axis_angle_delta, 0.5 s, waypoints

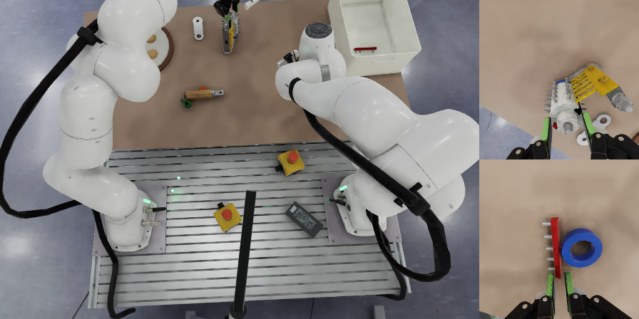R 298 -240 24, -11 -9 -99, 62 -79 1, 17. L 610 11 123, 0 0 -100, -74 67 0, 45. Camera -219 21 1083, 29 -1 -96, -6 -100 -1

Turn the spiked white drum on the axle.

right position: -0.1 0.0 -1.1; rotation: 0.46 0.81 -0.37 0.2; gripper: 1.7
left position: 0.0 0.1 -0.3; gripper: 0.6
